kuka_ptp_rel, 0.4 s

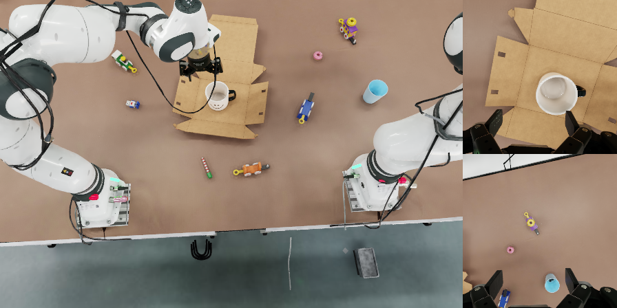R joints -6 3 1 -87 -1 93 7, 587 -575 483, 7 -4 -100, -18 -98 2, 88. L joints -27 9 -25 -124 5 132 -56, 353 101 188, 0 0 -100, 2 -100 0, 89. Camera -255 16 1139, 31 0 -95, -6 -100 -1

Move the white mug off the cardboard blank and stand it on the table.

R: GRIP(89.0)
L: PTP_REL {A1 -1.00, A2 5.10, A3 1.07, A4 -1.42, A5 3.58, A6 5.77, A7 -2.52}
L: GRIP(33.8)
